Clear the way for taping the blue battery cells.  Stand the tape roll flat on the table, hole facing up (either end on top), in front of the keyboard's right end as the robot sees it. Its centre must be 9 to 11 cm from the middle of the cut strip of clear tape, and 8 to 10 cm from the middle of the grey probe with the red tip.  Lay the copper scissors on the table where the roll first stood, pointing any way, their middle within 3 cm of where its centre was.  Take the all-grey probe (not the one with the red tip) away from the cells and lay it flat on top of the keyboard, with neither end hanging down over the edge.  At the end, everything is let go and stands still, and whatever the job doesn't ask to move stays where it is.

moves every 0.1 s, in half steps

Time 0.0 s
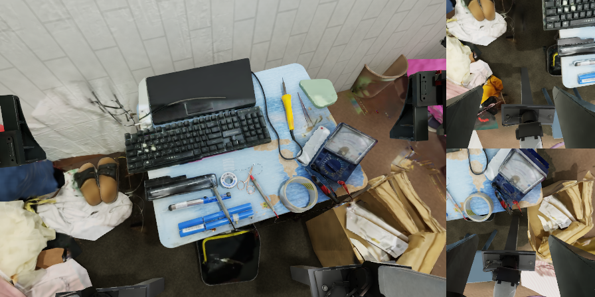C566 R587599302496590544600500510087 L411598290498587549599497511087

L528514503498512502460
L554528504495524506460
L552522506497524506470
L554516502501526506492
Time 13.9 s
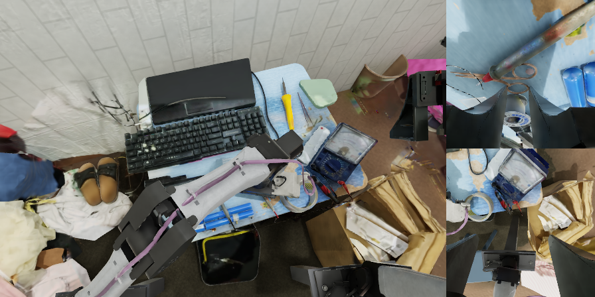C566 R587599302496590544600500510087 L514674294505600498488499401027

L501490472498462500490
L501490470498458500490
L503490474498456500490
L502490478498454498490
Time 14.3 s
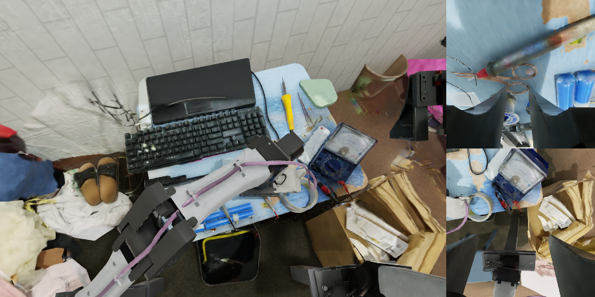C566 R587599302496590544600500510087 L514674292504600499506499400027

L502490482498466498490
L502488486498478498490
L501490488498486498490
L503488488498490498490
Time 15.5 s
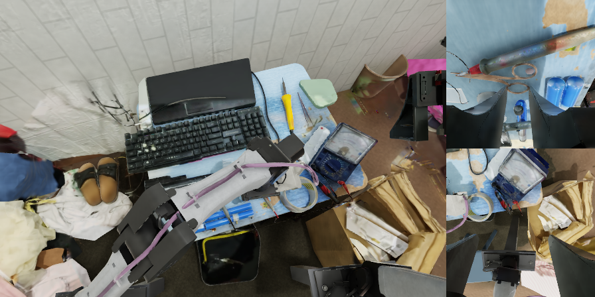C566 R587599302496590544600500510087 L515674289504600499518498402027

L502490504
L501490506
L501490506
L501492506
L501492506
L501492506
L501492506
L502492504
L501494506
L502496504
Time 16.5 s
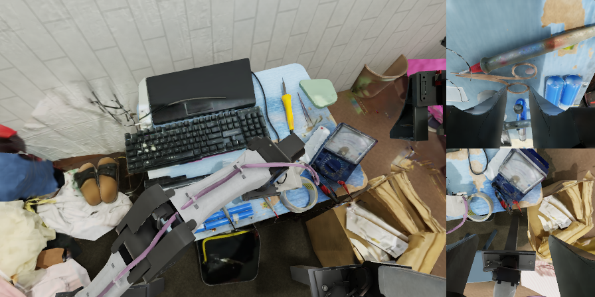C566 R587599302496590544600500510087 L515673289505600499518498402027

L500498504
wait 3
L500494498500494500490
L501490494500488500490
L501484492500482498490
L501478490502478498490
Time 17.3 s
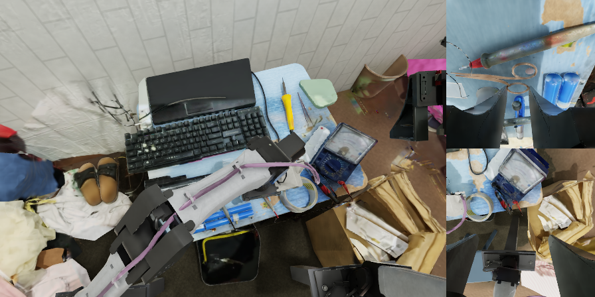C566 R587599302496590544600500510087 L515672289505600499521498402027

L501462488502474498490
L497452488500472498490
L497438492503470494490
L500424498505468490490
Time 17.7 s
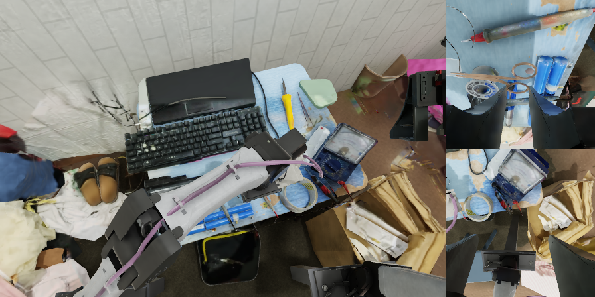C566 R587599302496590544600500510087 L514663287506600500533498406027

L496420500505470489490
L494426499507472489490
L494456499503480492490
L496484502500484496490
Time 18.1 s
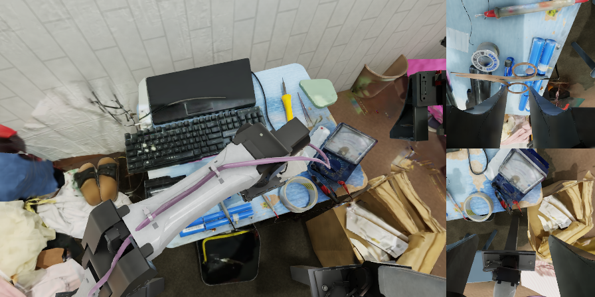C566 R587599302496590544600500510087 L513651286512599505542500409027

L496506502498490502490
L496512502498492502490
L496512502498494502490
L496512502498494502490
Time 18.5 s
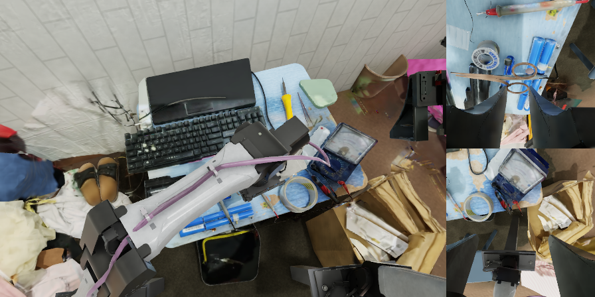C566 R587599302496590544600500510087 L513650286512599505543499410027

L496512502
L498512502
L498512500
L498510500
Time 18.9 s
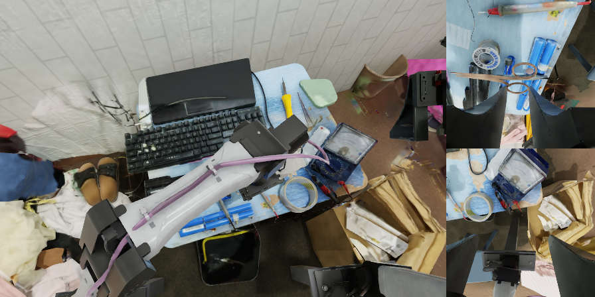C566 R587599302496590544600500510087 L513651286512599505546499411027

L498510498
L498510498
L498510498
L500508500
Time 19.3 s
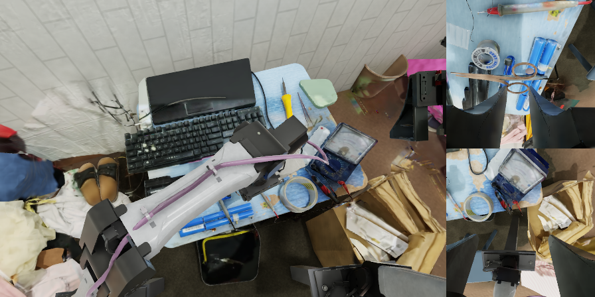C566 R587599302496590544600500510087 L513651286512599505546499411027

L500506500
L500504500
L500504500
L500504500
L500504500
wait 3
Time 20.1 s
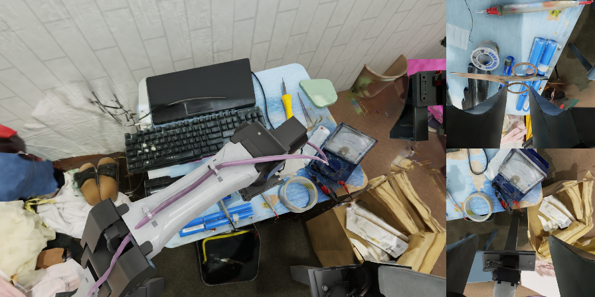C566 R587599302496590544600500510087 L513652286511599505546499411027

hold
hold
R500500500500500500460 L473492493
R500500500500500500460 L445486486
R500500500500500500472 L445480486
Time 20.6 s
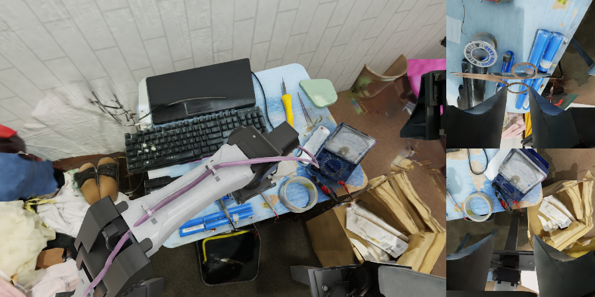C566 R587599302496590544600500510047 L507656284507600501547498412027

R483516494496500500494 L443456490507502491490
R465534490492500499500 L439450487509504487490
R459540487492502499500 L434454483507504489490
R454542483492504497500 L435464487507506491490
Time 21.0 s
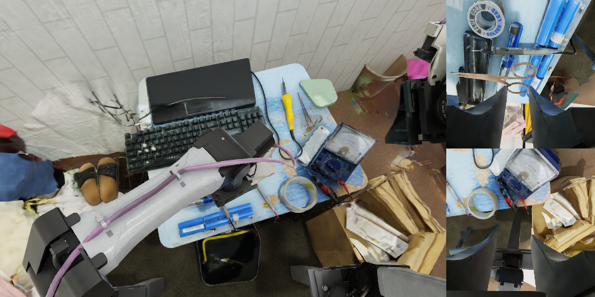C566 R581605301494592539599501513043 L496652282510599503548498412027

R450544478492508497500 L435474487507506491490
R444550476490508497500 L429480484507506493490
R464534484494510497500 L451478489507506493490
R466536484494512495500 L453478491507506493490
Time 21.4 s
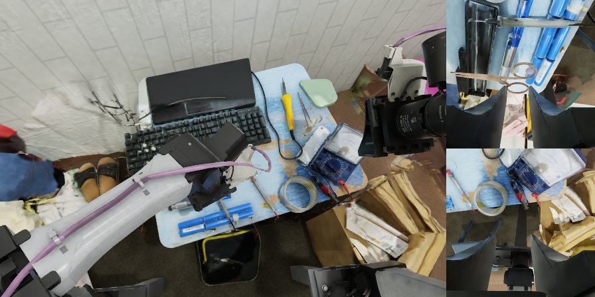C566 R572613298495594533599501514043 L486651280511599504548498412027

R459540485494510495500 L447484490507508493490
R446552480490508495500 L431488486505506492490
R463536486494510497500 L453486493505506492490
R465538486492512497500 L458486493507508493490
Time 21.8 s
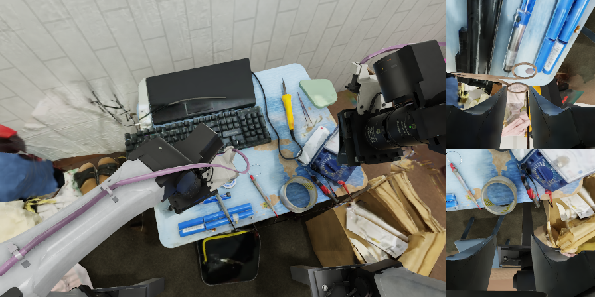C566 R564620296496596528599500514043 L476652279512599504549498413027

R459546487492510495500 L457490491507508493490
R445558484489508495500 L443490488505506494490
R461546488490508495500 L461486492507506493490
R463548490490510495500 L482486496507508493490
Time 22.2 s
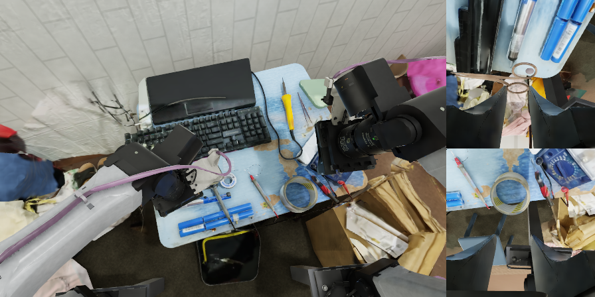C566 R556627293497597523599500513043 L468652278513599505549497413027

R457552489490510495500 L498488498507508495490
R445564484487508494500 L500488498505506494490
R463552488489508495500 L500488498504504496490
R469554489490508495500 L500488498504504496490
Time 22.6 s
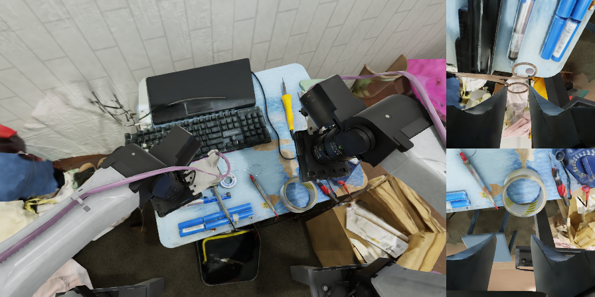C566 R549635291498598517599499513043 L468652278514599505547497412027

R469558491492508495500 L500490498504504496490
R465564488489506493500 L500494498
R473560487489506493500
R483552492490506495500
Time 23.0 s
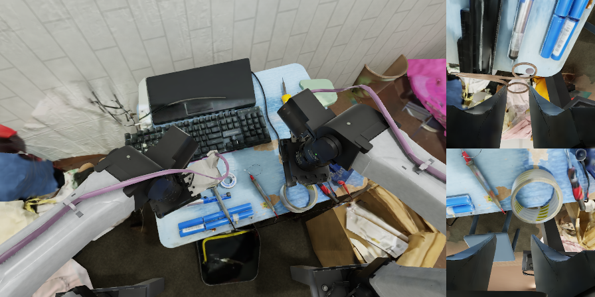C566 R543643290500599513599499512043 L468650277516599506546498411027

R491544493492506495500
R494540495494504495500
R495534493494504497500
R495530493494502497500
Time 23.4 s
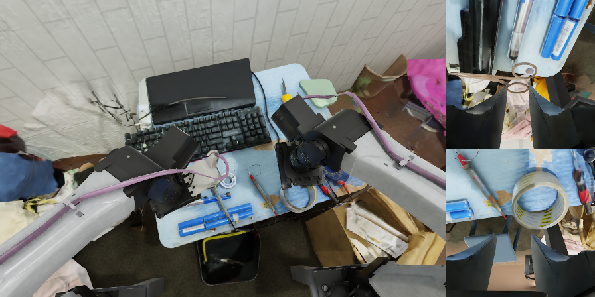C566 R542649290501599511599498511043 L468650277516599506545498411027

R495528493494502497500
R495528493494502497500
R495528491494502497500
R495526491494502499500
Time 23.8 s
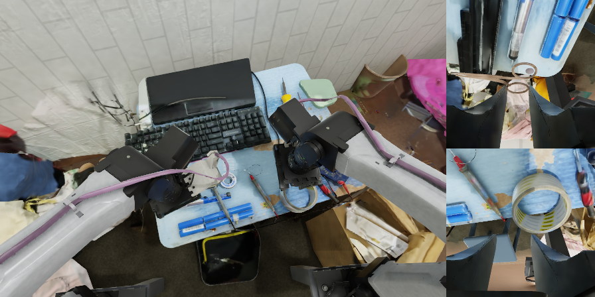C566 R542652290502600509599497510043 L468650277516599506545498411027

R495520491
R495514491
R495512493
R495512493
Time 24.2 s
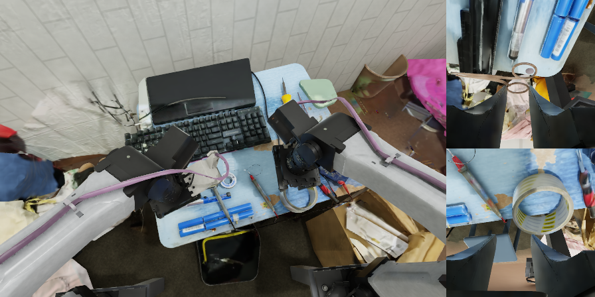C566 R542653289502600508599497510043 L468650277516599506545498411027

R497510494
R498504496
R498502498
hold
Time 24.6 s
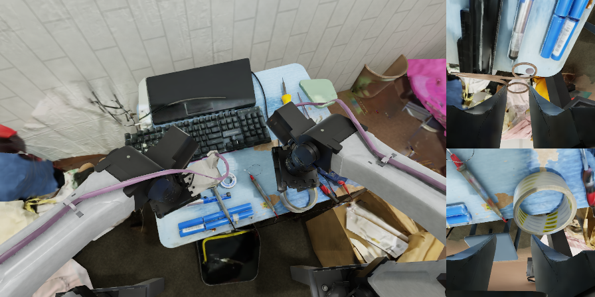C566 R541654289502600507599498510043 L468650277516599506545498411027

hold
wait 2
R502526496
R507548493
R509554487
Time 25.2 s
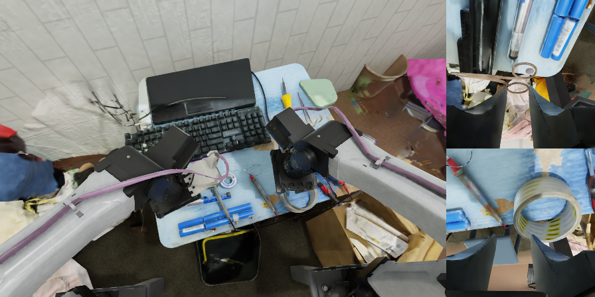C566 R541658289501600508600498510043 L468650277516599506545498411027

R509546489
R505538494
R502530496
R502524498
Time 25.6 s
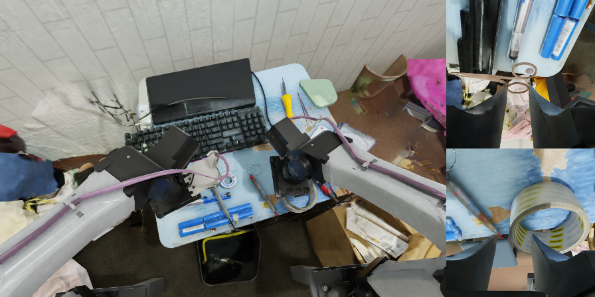C566 R542666287502600507600498510043 L468650277516599506545498411027

R502520498
R502518498
R502518498
R502518500
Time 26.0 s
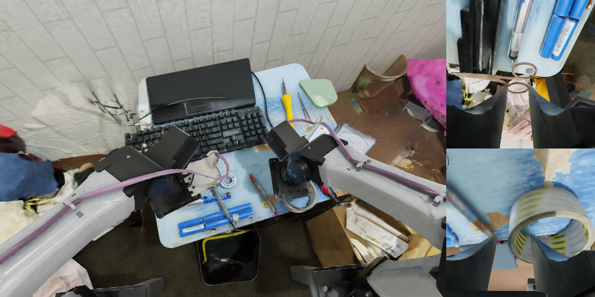C566 R542669287502600508600498510043 L468650277516599506545498411027

R502516500
R502508498
hold
hold
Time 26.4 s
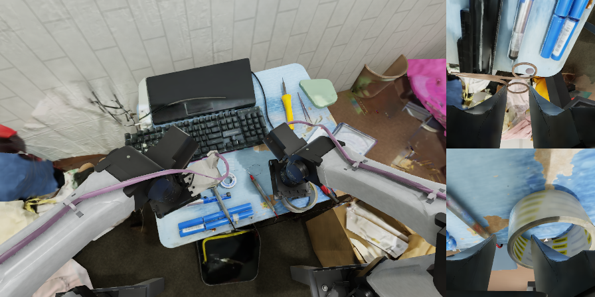C566 R542671287502600507600498510043 L468650277516599506545498411027

hold
R500500500500500500460
R500500500500500500460
R500500500500500500478
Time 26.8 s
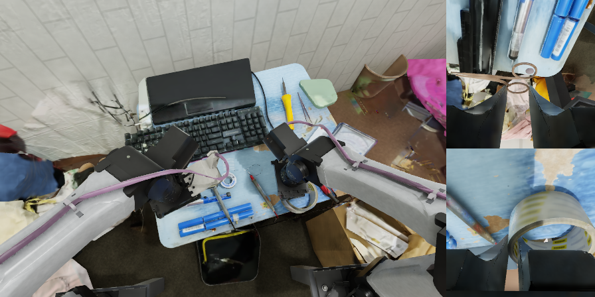C566 R542671287502600507600498510010 L468650277516599506545498411027

R502500500500500498491
R502500500500500498491
R500500500500500498491
R500478502
R500456502
R497428508
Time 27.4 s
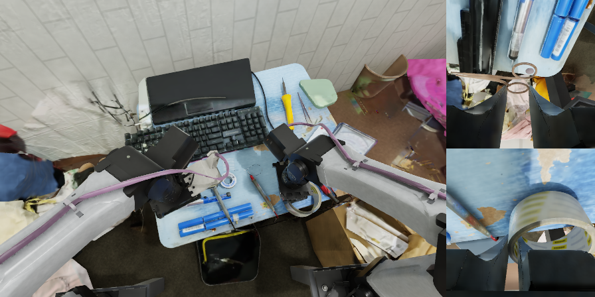C566 R544669284505600502599495510010 L468650277516599506545498411027

R488404521510500505491
R465412546515500510491
R444428566515500510491
R451454557511500507491
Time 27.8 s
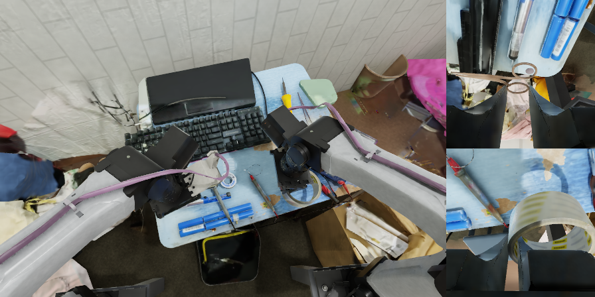C566 R539658290502600506599497510010 L468650277516599506545498411027

R452484553
R450502555
R443504562
R443504564
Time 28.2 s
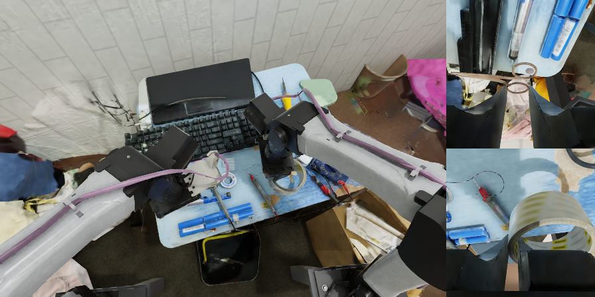C566 R531660298503600505599497511010 L468650277516599506545498411027

R445500560
R452498555
R459496546
R468494539
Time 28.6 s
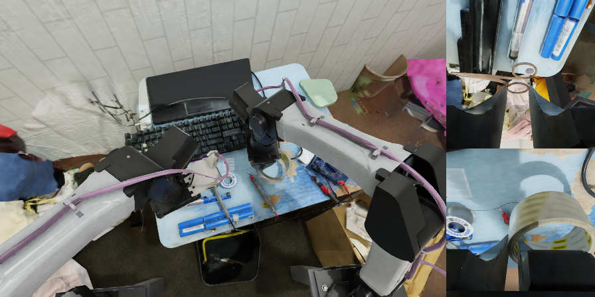C566 R524662306502600506599497510010 L468650277516599506545498411027

R472494533
R475494529
R479492526
R481492524
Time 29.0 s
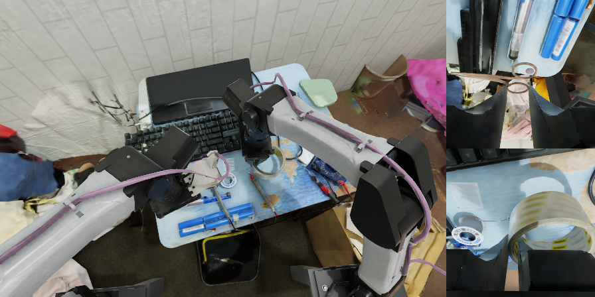C566 R521663309502600506599497510010 L468650277516599506545498411027

R483492522
R481492522
R481492522
R486492519
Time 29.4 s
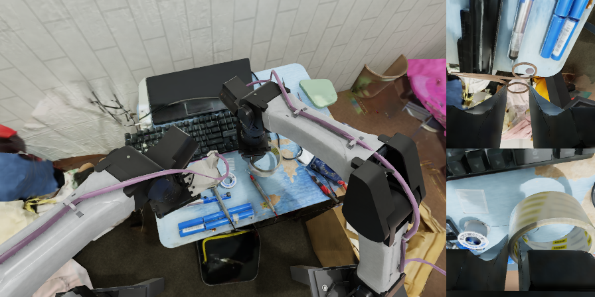C566 R519663311502600505599497510010 L468650277516599506545498411027

R491490513
R495490511
R495488511
R495488510
R495488511
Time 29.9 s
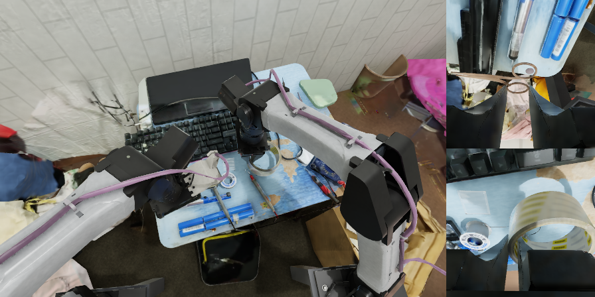C566 R518663312502600506599497510010 L468650277516599506545498411027

R497492510
R499496506
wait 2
R504514502
R506526503
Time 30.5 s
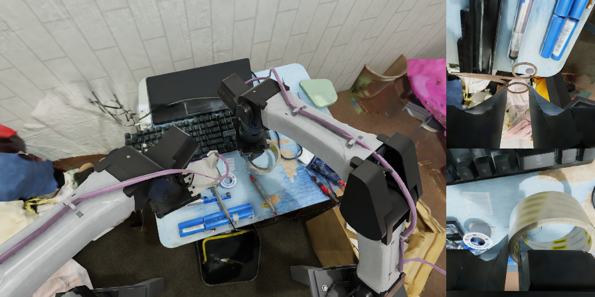C566 R517662313501600507599498510010 L468650277516599506545498411027

R506534503
R513538495
R515532492
R515530494
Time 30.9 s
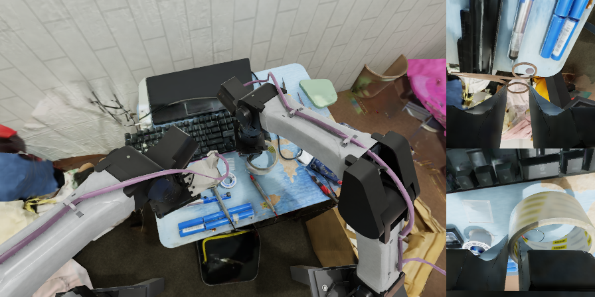C566 R517666313501600508599498510010 L468650277516599506545498411027

R513528495
R513530495
R515532492
R513532491
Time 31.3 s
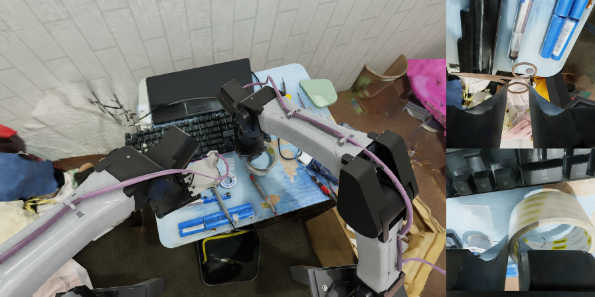C566 R517668314500600508599499510010 L468650277516599506545498411027

R513524491
R513520493
R513514493
R513514495
R513514493
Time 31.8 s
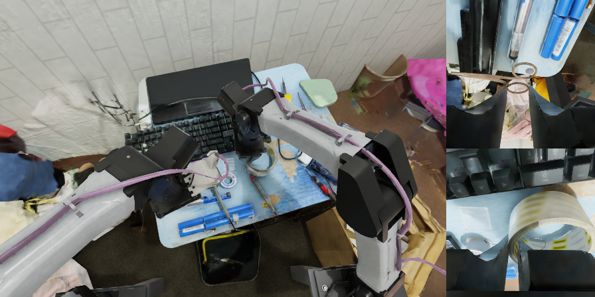C566 R517669313501600508599498510010 L468650277516599506545498411027

R513514493
R511510495
R506506499
hold
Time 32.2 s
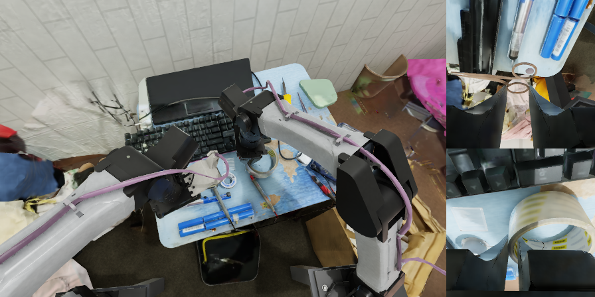C566 R518671312502600507599497510010 L468650277516599506545498411027

hold
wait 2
R502500500500500500527
R502500500500500500527
R502500500500500500521
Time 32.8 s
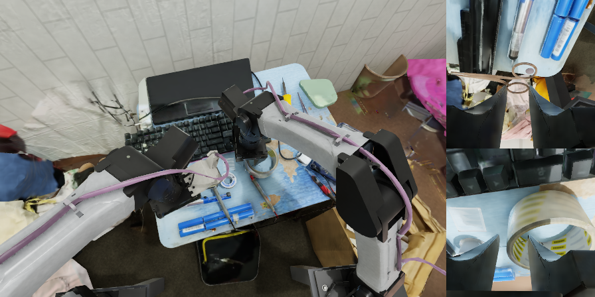C566 R518671312502600507599497510035 L468650277516599506545498411027

hold
R500496502
R500496502
hold
R500472502
R500446502
R495416506
R488396515508500505500
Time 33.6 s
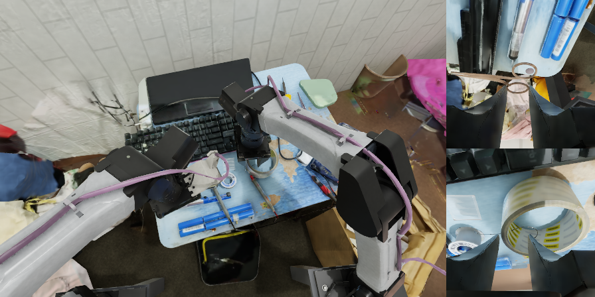C566 R520666310506600502599494510035 L468650277516599506545498411027

R486406519511500507500
R494404517515500510500
R505396511515500508500
R509390511517500508500
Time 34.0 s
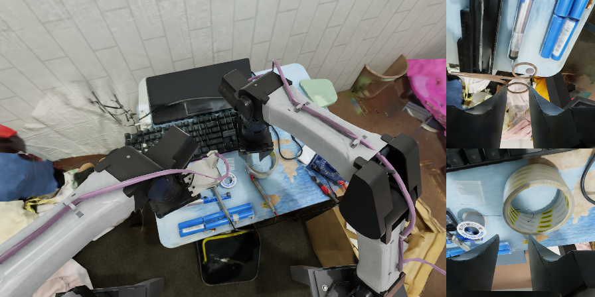C566 R521656311506600503599494510035 L468650277516599506545498411027

R525392513523500511500
R543400509523500511500
R560410501517500506500
R573426494516498504500 L524500503500500498490
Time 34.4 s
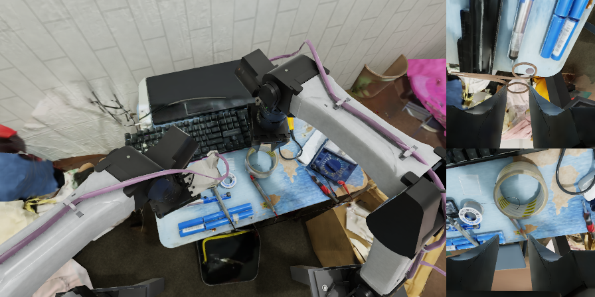C566 R527643313502599513600497509035 L468650277516599506546498411027

R578442488514496502500 L548502503502500496490
R578446488512496501500 L564502507503500494490
R573446494514496502500 L581504511505500492490
R573446494516496504500 L591502514507498489490
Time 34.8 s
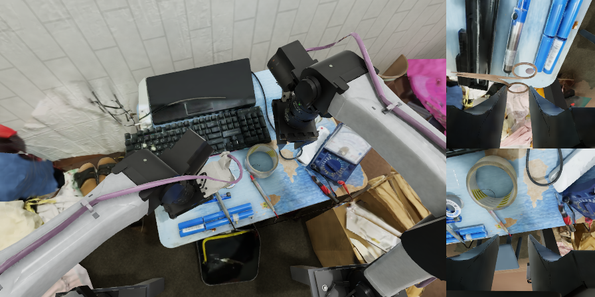C566 R541637311502599517600496508035 L477651278519598509544499410027

R574448490516496504500 L597500513508498487490
R551456492512496503500 L573500510505498490490
R549458491512494503500 L573500510505498490490
R553460490512494501500 L581502511507498489490
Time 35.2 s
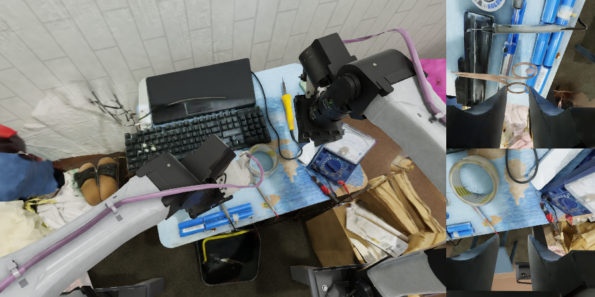C566 R549632311502598521600496508035 L487652279524596512544500410027

R568456487512496501500 L597502513508498487490
R547458491512496503500 L574502508505498490490
R547458489512494503500 L573502510505498490490
R554462486510492503500 L581502513507498489490
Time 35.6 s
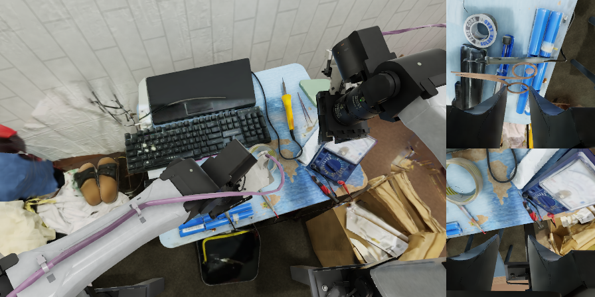C566 R561627311503596527600495507035 L501652280532593516544500410027

R564458483510494505500 L597502515509500487490
R544462483509494507500 L574502508505498490490
R540462482509492507500 L571504510505498492490
R544464481507490507500 L581502513507498489490
